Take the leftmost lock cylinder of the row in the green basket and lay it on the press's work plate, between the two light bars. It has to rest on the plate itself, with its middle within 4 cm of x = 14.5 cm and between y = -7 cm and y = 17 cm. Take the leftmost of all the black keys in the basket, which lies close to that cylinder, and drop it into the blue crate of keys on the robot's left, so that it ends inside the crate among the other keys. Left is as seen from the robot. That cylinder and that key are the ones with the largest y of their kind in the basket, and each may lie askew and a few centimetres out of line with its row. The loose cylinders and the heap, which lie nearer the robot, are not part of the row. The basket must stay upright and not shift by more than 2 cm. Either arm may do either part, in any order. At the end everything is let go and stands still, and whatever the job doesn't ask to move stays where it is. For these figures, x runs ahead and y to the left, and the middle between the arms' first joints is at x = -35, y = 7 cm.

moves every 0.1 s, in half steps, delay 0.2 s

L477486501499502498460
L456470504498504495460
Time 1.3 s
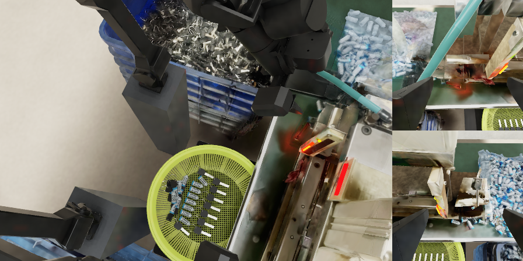C575 R515620210570564469459501409086 L557624305570562464463489408086

L436458504496508491474
L428454505496508491500
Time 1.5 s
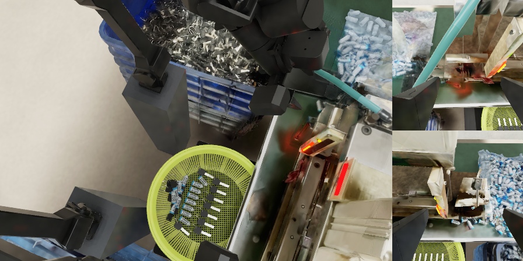C575 R515620210570564469459501409086 L553621305570561463461489408050

L432456504497508493509
L441460504497506493500
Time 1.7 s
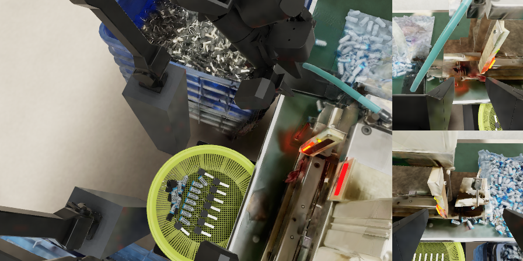C575 R515620210570564469459501409086 L546617306571558460458489410048

L469476503498504495500
L489492500
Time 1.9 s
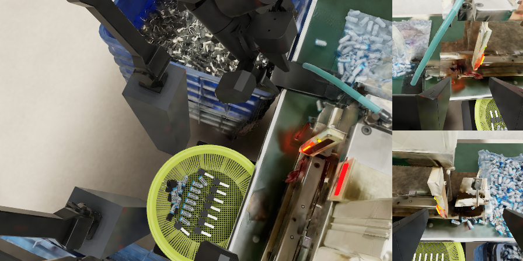C575 R515620210570564469459501409086 L540613306571556458456489411044

hold
hold
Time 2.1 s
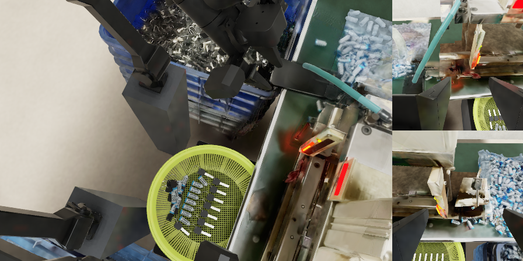C575 R515620210570564469459501409086 L539611306572555458456489411044

hold
L501504497503502501500
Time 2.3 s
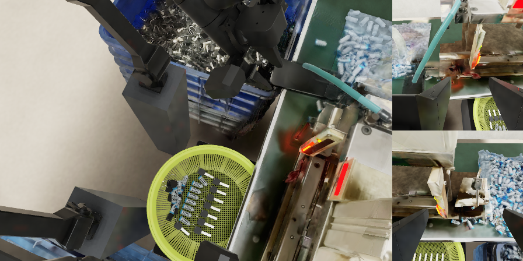C575 R515620210570564469459501409086 L539612306572555457456489411044

L507516486508508503500
L513534470517516504500
L517554453524526505500
L516574443531536506500
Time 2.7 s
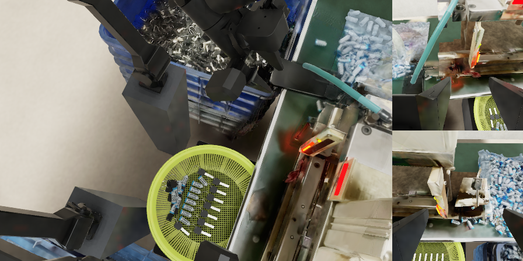C575 R515620210570564469459501409086 L540615303569558457451493413044

L512592433536544508500
L507606425541552508500
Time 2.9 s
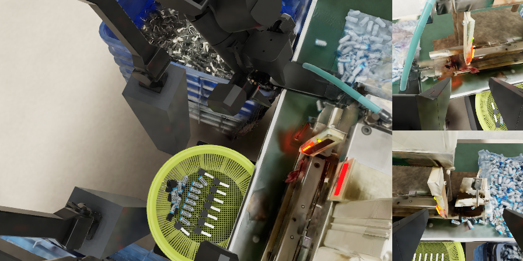C575 R515620210570564469459501409086 L542622297562564455441500419044

L496618421545558509500
L483630422545564509500
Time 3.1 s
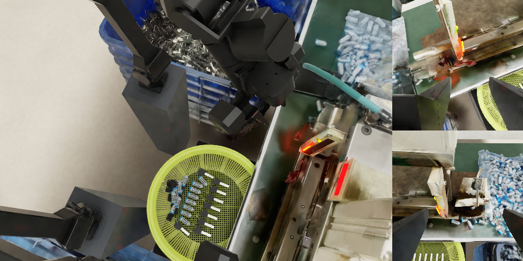C575 R515620210570564469459501409086 L542632289552572454428509432044

L470640426545570509500
L458646433543572509500
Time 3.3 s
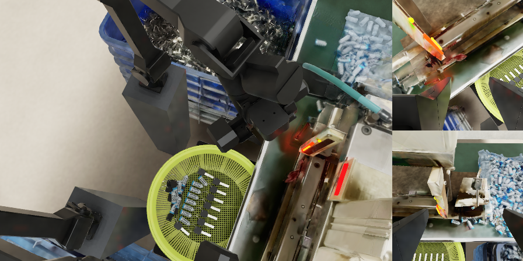C575 R515620210570564469459501409086 L540645280539581456414515452044

L445646443542574510500
L435642456539574509500
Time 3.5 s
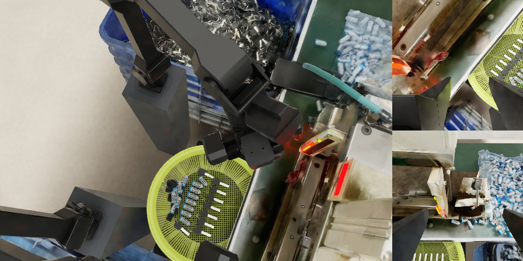C575 R515620210570564469459501409086 L536660272525588461404518478044

L427636468537574510500
L425626483533570510500
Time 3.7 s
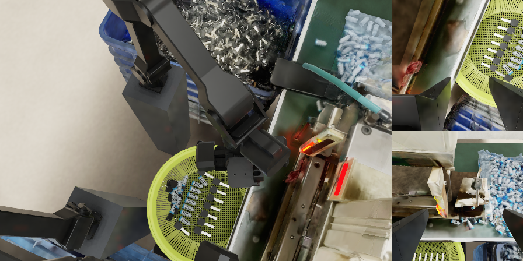C575 R515620210570564469459501409086 L528675267512594468401515505044

L425616493529566511500
L431602502524560511500
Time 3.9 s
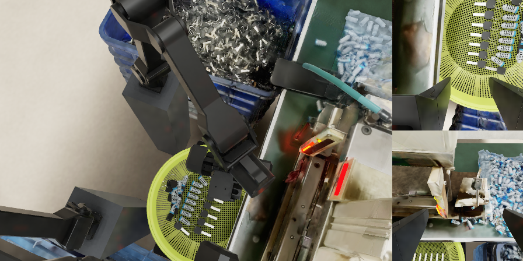C575 R515620210570564469459501409086 L519689265502597478406509531044

L439586509519552509500
L449566513517542508500
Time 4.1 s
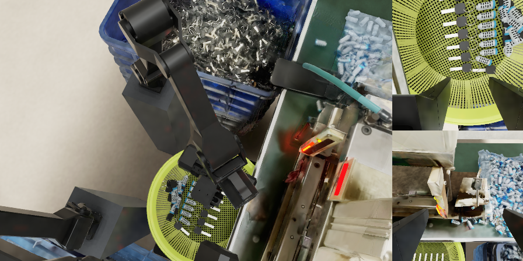C575 R515620210570564469459501409086 L511699265494599487414501552044

L464546512511530506500
L479528507506518504500
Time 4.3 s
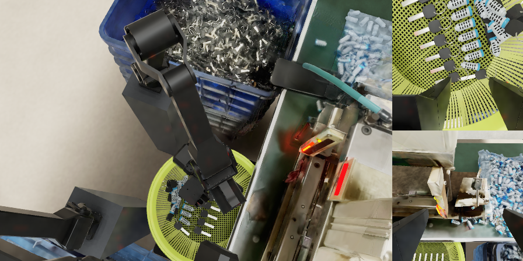C575 R515620210570564469459501409086 L505707266489599493423496564044

L491512504503506501500
L498502501
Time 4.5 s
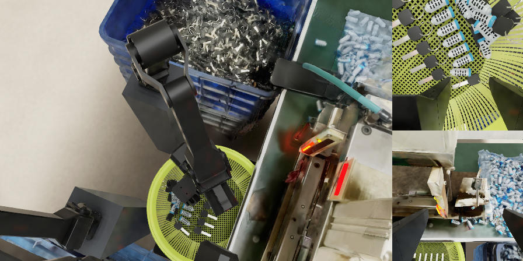C575 R515620210570564469459501409086 L502710267487599497428493569044

hold
hold
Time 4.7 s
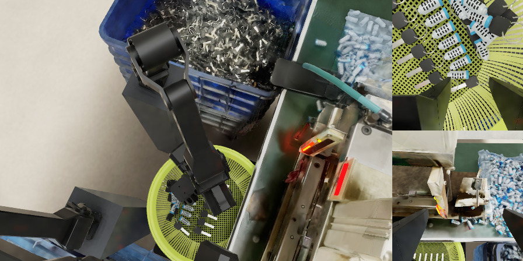C575 R515620210570564469459501409086 L502710267487599497428493569044

hold
L504510498503500497500
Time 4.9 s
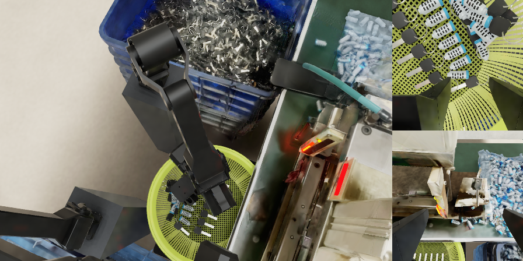C575 R515620210570564469459501409086 L502710267487599497428493569044

L507518497507500495500
L509520496508500492500
L507516497506498493500
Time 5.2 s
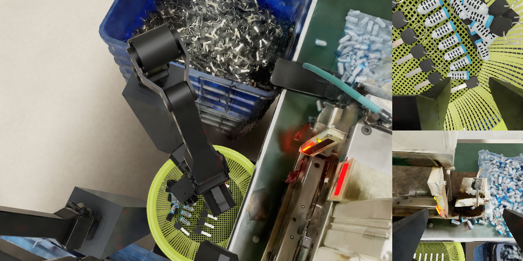C575 R515620210570564469459501409086 L502712267489599499428493569044

L506516499505498496500
L505514498505500496500
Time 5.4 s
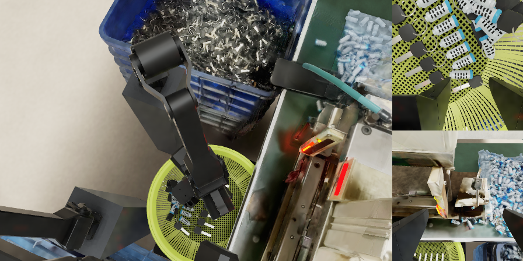C575 R515620210570564469459501409086 L503714267492600502428493569044

L505514498505500496500
L505512498505498496500
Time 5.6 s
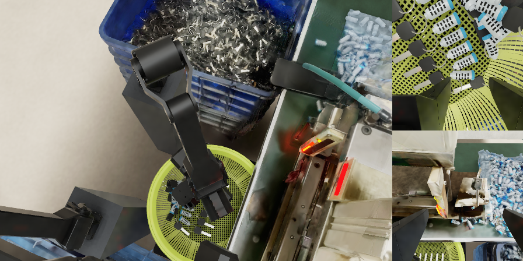C575 R515620210570564469459501409086 L504715267492600503428493569044

L504512498
L504510498503500497500
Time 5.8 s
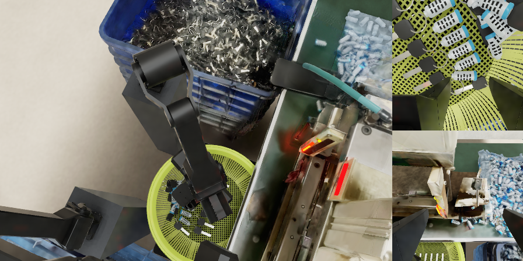C575 R515620210570564469459501409086 L505716267494600505428493568044

L502508499
L502508499
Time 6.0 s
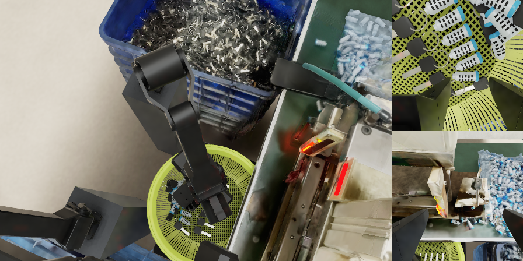C575 R515620210570564469459501409086 L505717266495600505427493568044

L501508497
L501508497
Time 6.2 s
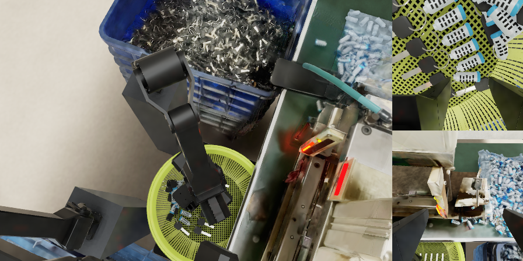C575 R515620210570564469459501409086 L505718266496600506427493569044

L500510500
L500510500502500499500
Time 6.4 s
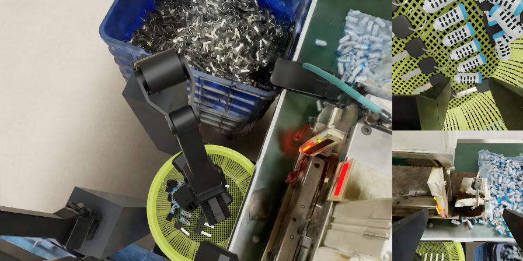C575 R515620210570564469459501409086 L505719266496600506427493568044

L500510500
L500510500
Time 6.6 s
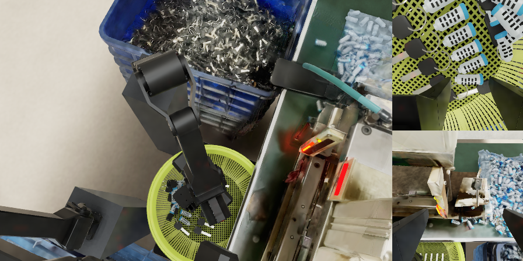C575 R515620210570564469459501409086 L505720266496600506427493568044

L500510500
L500510500
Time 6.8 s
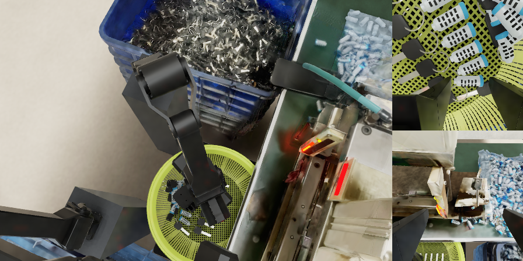C575 R515620210570564469459501409086 L505721266496600506427493568044

L501506502
hold
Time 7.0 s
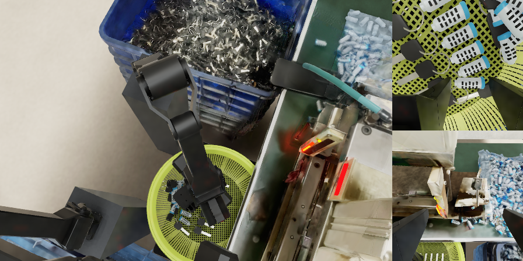C575 R515620210570564469459501409086 L505722266496600506427493568044

hold
hold
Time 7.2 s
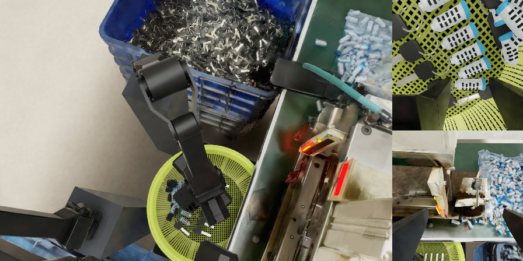C575 R515620210570564469459501409086 L505722266496600506427493568044

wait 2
L500500500499498498460
L500500500499498498460
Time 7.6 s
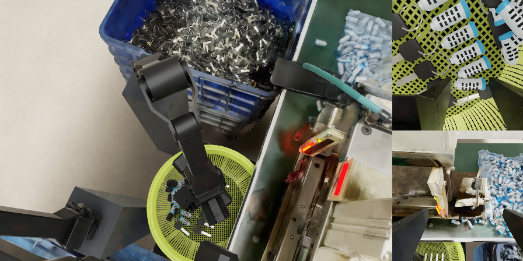C575 R515620210570564469459501409086 L505722266496600506427493568044

L500500500500500500471
L498500501500500500473
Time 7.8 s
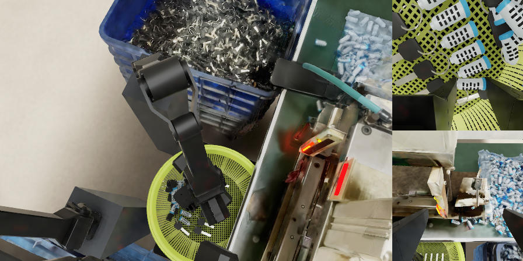C575 R515620210570564469459501409086 L506722266497600506427494568028

L499500498500500500473
L500500500500500500473
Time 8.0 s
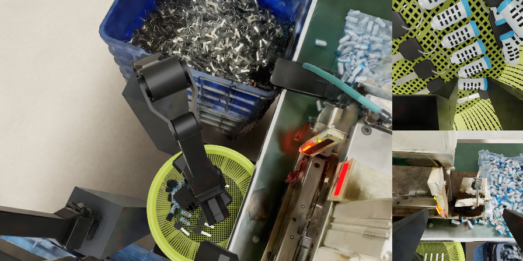C575 R515620210570564469459501409086 L506722267497600507427493568028

hold
hold
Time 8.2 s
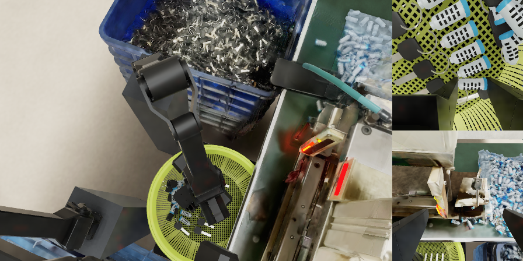C575 R515620210570564469459501409086 L506722266497600506427493568028

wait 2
L500480500
L500460500
L503422497498496501490
L504396498497494503490
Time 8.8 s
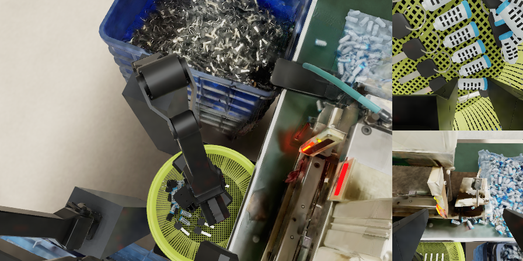C575 R515620210570564469459501409086 L506718266497600506427494568028

L512406493491484508490
L519434488485474515490
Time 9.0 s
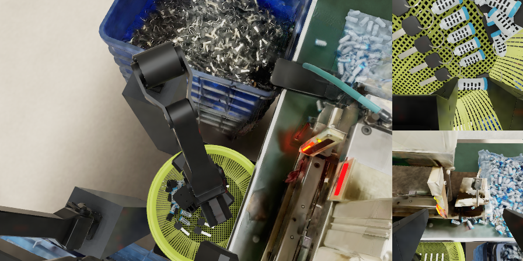C575 R515620210570564469459501409086 L506708266496600505426494567028

L521454484479468518490
L522458486479468516490
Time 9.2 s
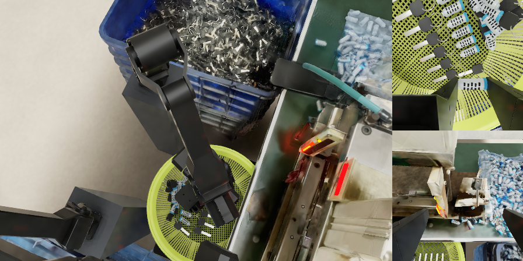C575 R515620210570564469459501409086 L508701264491600500421493560028

L522462486480470513490
L524460485478470514490
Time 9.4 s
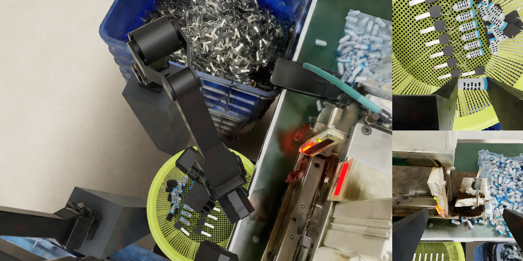C575 R515620210570564469459501409086 L511697263486599492414492551028

L522460486477470512490
L522462486477470512490
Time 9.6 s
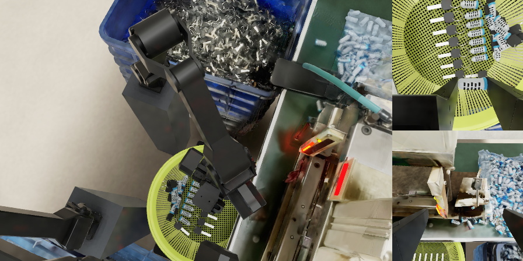C575 R515620210570564469459501409086 L513693261483597483410492543028

L522462486478470510490
L524462485475470509490
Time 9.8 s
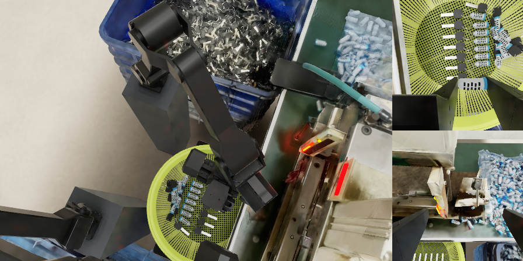C575 R515620210570564469459501409086 L516689260481595473406491533028

L524462485475468507490
L522462486475470507490
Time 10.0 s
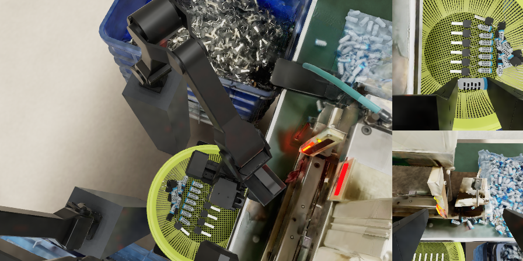C575 R515620210570564469459501409086 L519685258482592464403490523028

L522460486476470504490
L524460485475470502490
